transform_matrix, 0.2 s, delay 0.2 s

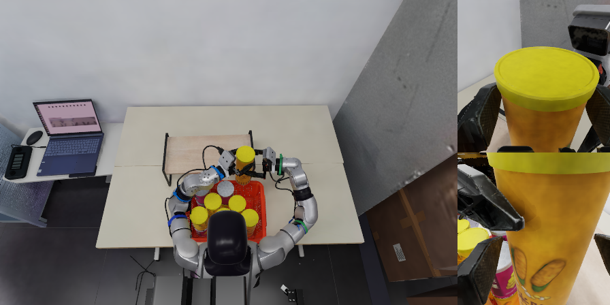R 330 -76 308, 17 97 -15, 98 -17 1, 80. L 332 -72 349, 56 -83 -6, -83 -56 0, 67. Camera -129 11 1174, 50 -2 -86, -3 -100 1
right matrix: 0.019 0.985 0.173 0.330 0.149 -0.174 0.973 -0.076 0.989 0.007 -0.150 0.308; gripper: 0.080
left matrix: 0.032 -0.831 0.555 0.332 -0.053 -0.556 -0.829 -0.072 0.998 -0.003 -0.062 0.349; gripper: 0.067

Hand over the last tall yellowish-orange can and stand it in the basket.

right matrix: 0.026 0.985 0.170 0.330 0.146 -0.172 0.974 -0.073 0.989 -0.001 -0.148 0.308; gripper: 0.054
left matrix: 0.035 -0.830 0.556 0.333 -0.052 -0.557 -0.829 -0.071 0.998 0.000 -0.062 0.349; gripper: 0.054
